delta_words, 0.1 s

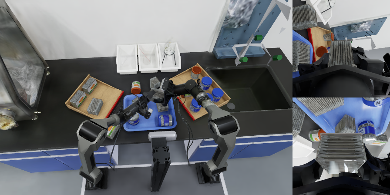R 58 835 570, -73 64 23, -28 3 -96, 69. L 25 839 570, 73 8 68, 17 -98 -8, 46. Camera 1032, -1 83 55, 100 1 0

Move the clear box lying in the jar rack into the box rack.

R right 0 close 14 L right 0 close 17
